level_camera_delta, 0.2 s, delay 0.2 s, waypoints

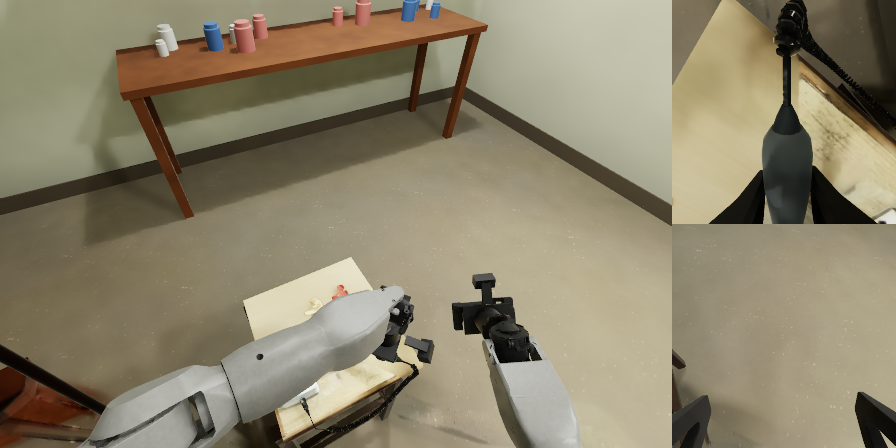R 346 743 428, 9 62 78, 99 -16 1, 89. L 108 785 326, 0 100 -1, -39 -1 -92, 28. Base. Camera 859, 0 72 69, 100 0 0

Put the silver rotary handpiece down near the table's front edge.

R500500500 L483495486500458501487 B499500500
